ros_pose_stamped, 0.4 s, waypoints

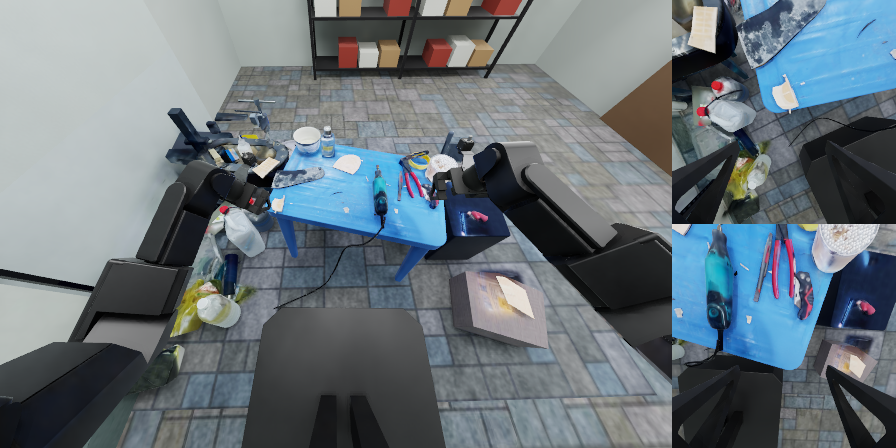R 546 -286 163, 27 2 -96, 8 -100 0, 99. L 561 274 112, 34 -16 -93, -42 -91 0, 99. Base. Camera 218 25 568, 50 0 -87, 1 -100 0
right_pose: {position: {x: 0.5461, y: -0.2858, z: 0.1626}, orientation: {x: -0.990, y: -0.038, z: -0.137, w: 0.007}}
right_gripper: {position: 0.0989}
left_pose: {position: {x: 0.5606, y: 0.2740, z: 0.1123}, orientation: {x: 0.958, y: -0.212, z: 0.187, w: 0.042}}
left_gripper: {position: 0.0992}
base: {forward: 0.0000, left: 0.0000, turn_left: 0.000}

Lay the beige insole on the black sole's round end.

right_pose: {position: {x: 0.5464, y: -0.2859, z: 0.1623}, orientation: {x: -0.989, y: -0.033, z: -0.141, w: 0.011}}
left_pose: {position: {x: 0.5605, y: 0.2736, z: 0.1132}, orientation: {x: 0.958, y: -0.212, z: 0.187, w: 0.047}}
base: {forward: 0.0186, left: 0.0076, turn_left: -0.001}
